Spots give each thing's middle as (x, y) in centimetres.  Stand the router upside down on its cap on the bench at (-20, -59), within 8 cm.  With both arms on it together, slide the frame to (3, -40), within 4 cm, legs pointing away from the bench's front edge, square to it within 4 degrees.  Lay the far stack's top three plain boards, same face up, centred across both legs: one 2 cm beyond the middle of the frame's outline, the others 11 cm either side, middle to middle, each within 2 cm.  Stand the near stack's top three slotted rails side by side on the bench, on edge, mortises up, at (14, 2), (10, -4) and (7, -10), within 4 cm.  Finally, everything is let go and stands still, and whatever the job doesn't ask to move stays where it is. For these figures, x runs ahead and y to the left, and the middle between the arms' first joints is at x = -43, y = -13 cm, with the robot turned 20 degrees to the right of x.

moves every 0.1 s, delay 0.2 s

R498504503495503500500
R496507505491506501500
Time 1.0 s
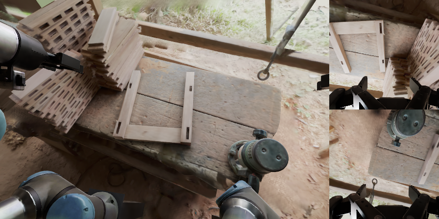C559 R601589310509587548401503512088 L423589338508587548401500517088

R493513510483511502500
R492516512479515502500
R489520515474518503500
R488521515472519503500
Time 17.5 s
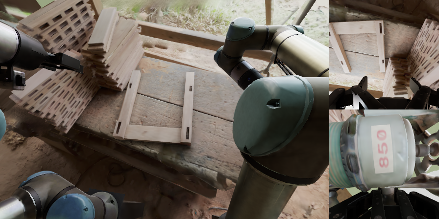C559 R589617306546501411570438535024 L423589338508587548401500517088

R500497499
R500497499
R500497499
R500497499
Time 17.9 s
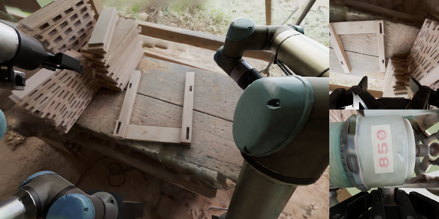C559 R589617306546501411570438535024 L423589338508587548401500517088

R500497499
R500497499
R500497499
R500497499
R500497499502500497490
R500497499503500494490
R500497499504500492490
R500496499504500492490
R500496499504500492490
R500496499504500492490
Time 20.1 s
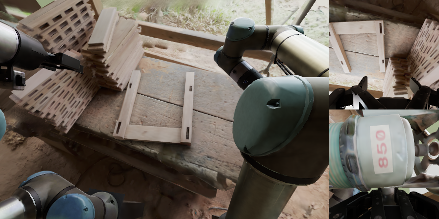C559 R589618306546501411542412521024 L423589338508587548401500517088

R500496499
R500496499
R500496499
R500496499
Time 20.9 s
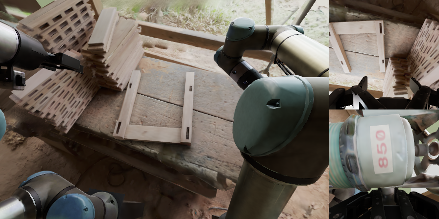C559 R589618306546501411540410519025 L423589338508587548401500517088

R500496499
R500496499
R500496499
R500496499
R500496499
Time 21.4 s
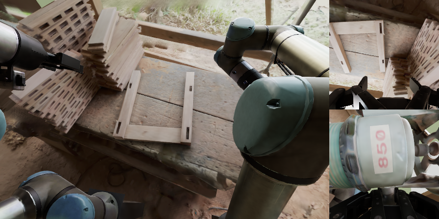C559 R589618306546501411540410519025 L423589338508587548401500517088

R499507496502500495490
R498517494504500491490
R496534490508500485490
R495544489509500482490
R494551487510500479490
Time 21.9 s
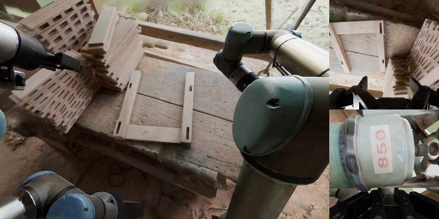C559 R589622304546501411533407516025 L423589338508587548401500517088

R494550487510500478490
R494549487511500478490
R494549488510500479490
R496541492507500486490
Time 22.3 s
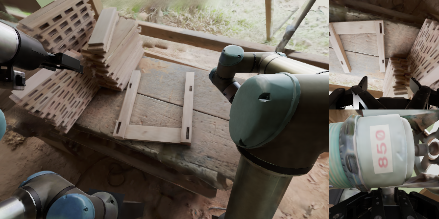C559 R587641300546501411508400503025 L423589338508587548401500517088

R497533495504499491490
R499525498502499497490
R500524498
R500517499
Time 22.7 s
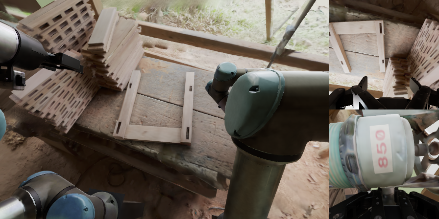C559 R585657297546501411491401495025 L423589338508587548401500517088

R500511499
R500506500
R500505500
R500502500497500504490
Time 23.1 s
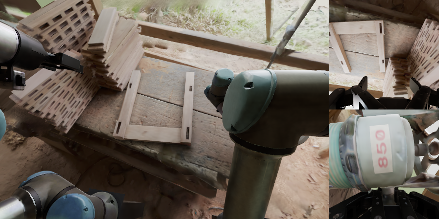C559 R585663297546501411491401494025 L423589338508587548401500517088

R500500500495500508490
R500499499495500508540
R499501499496500505540
R497502498498500502540
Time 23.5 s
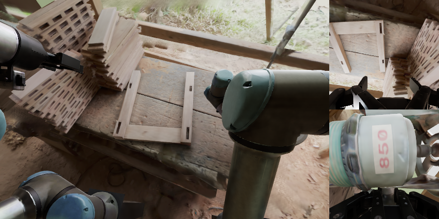C559 R585664297547501412497400497024 L423589338508587548401500517088

R496503498499500501533
R497502499500500500520
R499501499500500500507
hold
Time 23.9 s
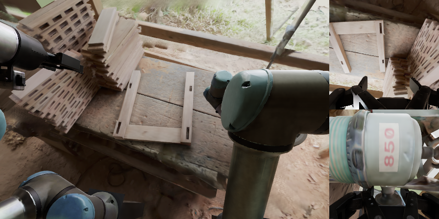C559 R584665297546500411500400500062 L423589338508587548401500517088

hold
hold
hold
R493499498500500500506
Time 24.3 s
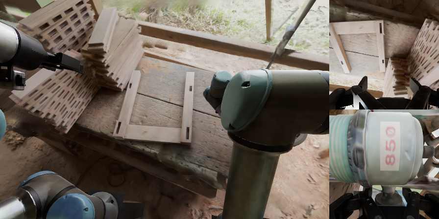C559 R584665296546500411500400500066 L423589338508587548401500517088

R487499497500500500506
R478499507500500500506
R475500518
R467500533 L502508502498500500500
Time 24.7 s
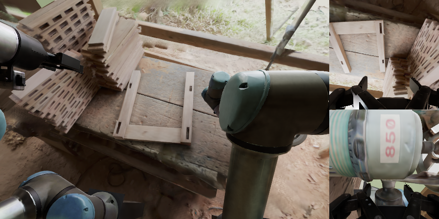C559 R581665296546500411500400500071 L423589338508587548401500517088

R463500538500500501500 L504515505496500501500
R458494543504501506500 L507529509492499501500
R457488542507502511500 L509536512490499502500
R455478545513502520500 L512546514487499502500
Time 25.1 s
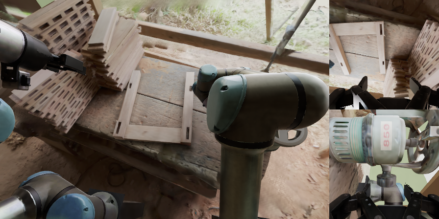C559 R567664310546502411502400499072 L424594339508589544401500517088

R454473547517501526500 L513550516486499502500
R461476558521497530516 L513554516486499502500
R469483566522493529516 L512555515487499502500
R477492574522489528515 L511556512488499502500
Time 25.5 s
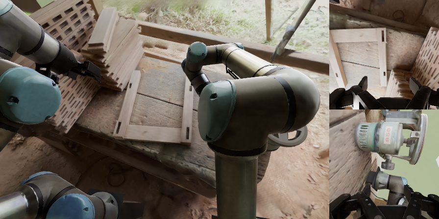C559 R553657325541528413526405482072 L428609344505595530401500515088

R479494575522488528500 L509557511488499501500
R481497577522487527500 L507557509490499501500
R481499577522486527500 L506557508491499501500
R481505576523485525500 L505558505493499501500
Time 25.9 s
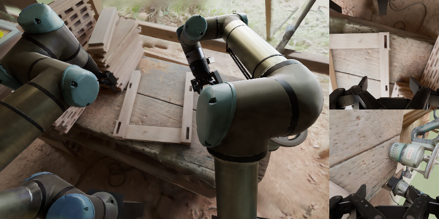C559 R543654356533569435565434462088 L433632349503599514401501514088

R479511575523483525500 L503558504493499501500
R478521572523482523500 L501558501494500501500
R478526570524480521500 L500557500495500501500
R479534563523480517500 L500551499496500501500
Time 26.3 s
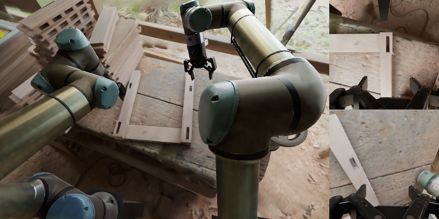C559 R537657381519590461586465463088 L434651351501600506401500513088

R480536557522481515500 L500544500
R485530541516485510500 L500531500498500500500
R489525529511489507500 L500524499
R495513513505494503500 L500512499
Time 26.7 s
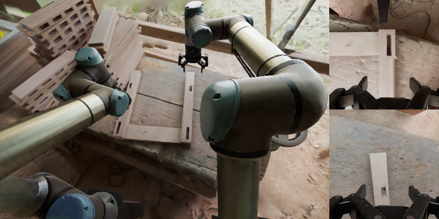C559 R529668404504600492598494480088 L434669351500600501401500513088

R498506505502498502500 L500506499
hold
hold
hold
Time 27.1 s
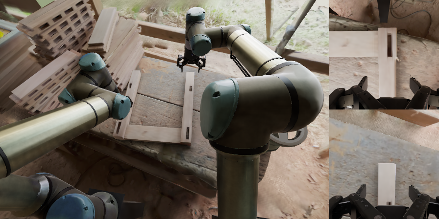C559 R527673409500600500599500487088 L434673351500600501401500513088

hold
R501507500500500500484 L500508500499500500484
R501515500500500500484 L500515500499500500484
R501525500500500500475 L500525501500500500475
R502531499500500500489 L500528501500500500489
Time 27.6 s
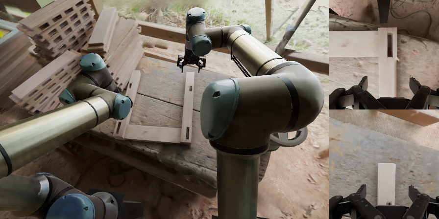C559 R527674409500600500599500487080 L434675351500600500401500513080

R502529499500500500491 L500528500500500500491
R502526499 L500523500
R501522500 L500519500
R501520499 L500517500
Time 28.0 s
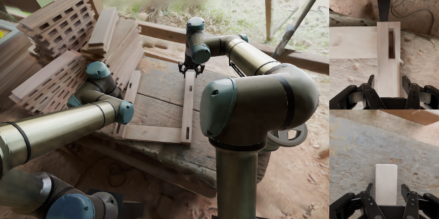C559 R528683409500600500599500487062 L434684351500600500401500513062

R506513498 L505511499
R511509496 L510506499
R521504494499502500500 L518502499500502500500
R528501491500503500500 L522501499
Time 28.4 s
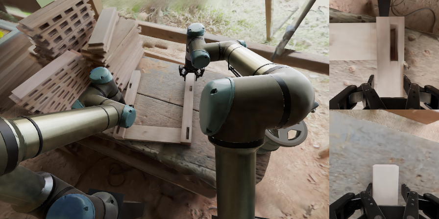C559 R529689408500600500599500487062 L435690350500600500401500513062

R539499487500504500500 L531500500500504500500
R547499484500505500500 L537499500500505500500
R555499481500506500500 L545500500500506500500
R559499479500506500500 L548500499500506500500
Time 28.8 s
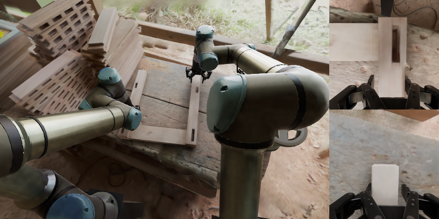C559 R540690404500600500599500483062 L444690350500600500401500517062

R561499478500506499500 L550500500500506500500
R561499478500506499500 L550499500500507500500
R560499477500506500500 L550499500500507500500
R560499477500506500500 L550500499500507500500
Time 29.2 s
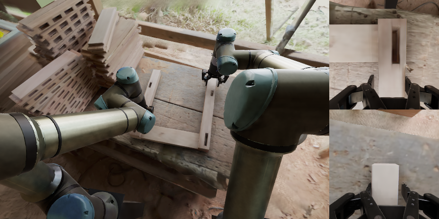C559 R561690396500600499597500475062 L462690350500600500403500525062

R558499478500506500500 L549500499500506500500
R557499478500506500500 L548500500500506500500
R549500481500506500500 L542499500500505500500
R542500483500505500500 L536500500500504500500
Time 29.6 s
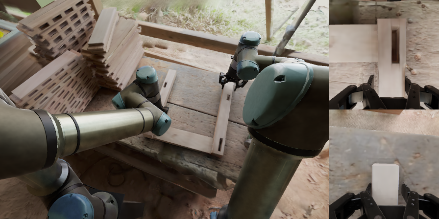C559 R585690387500600499594500467062 L482690349500600500406500534062

R529500489501503500500 L526499500
R523499491 L521500500500502500500
R511499497 L510499500
R505499499 L505500500
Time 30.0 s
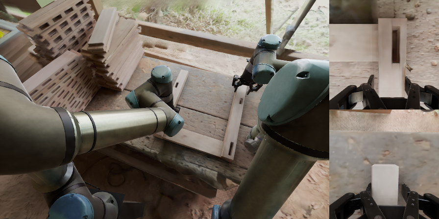C559 R597690382499600500593500462062 L492690349500600500407500537062

hold
hold
R500494500499501499510 L500487501500500499525
R500488500499501499510 L499474501500500499525
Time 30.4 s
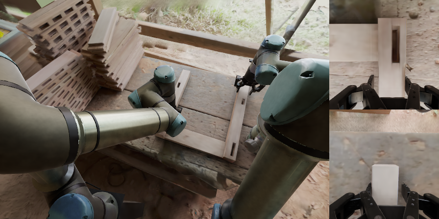C559 R599690381499600500593501462062 L494690349500600500407500538062

R499479501500500500509 L496456505501500499525
R498474501 L494448508501499500512
R498469501 L486444522503498500500
R499466501 L479445533504496499500
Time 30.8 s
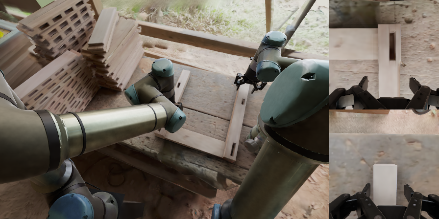C559 R599685381500600500592500462072 L493680350500600500407500538087

R501465500 L471447544505495499500
R501465500 L470448548505495499500
R504463498 L468449550506495499500
R506462498 L468449550506495499500
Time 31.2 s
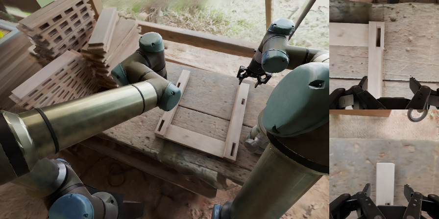C559 R599671381500600500593500462072 L484658364501600505405499532087

R511459496 L468449549506494499500
R513458496 L468449550505494499500
R516457493 L468451550505494499500
R517458492 L468451550505495499500
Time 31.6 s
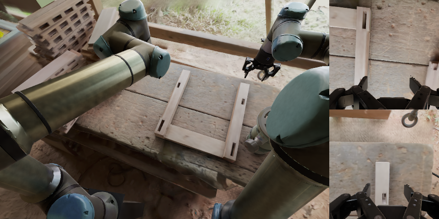C559 R601659380500600500593500462072 L474641380502599512404499527087

R519459489500500500478 L468451550506495499500
R519460488500500500478 L467451549506494499500
R520462484500500500479 L464453549506494499500
R521464482500500500494 L461456549505494499500
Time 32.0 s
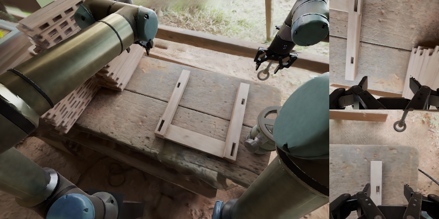C559 R607643377500600500593500462063 L462623399502598519402499520087

R523466479 L453463548505495499500
R524468478 L448469546505494499500
R523470478 L440478542505495499500
R521472479 L437484540505495499500
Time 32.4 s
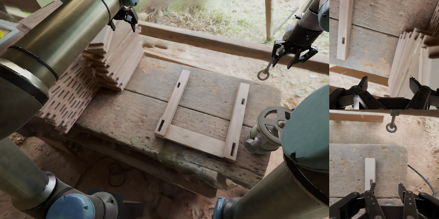C559 R615630370499600499593500462050 L447607417502597526401499512087

R517476482 L436493534504496499500
R515480485 L439498530504496499500
R511486489 L453502521503497500500
R509489491 L465502515502498500500
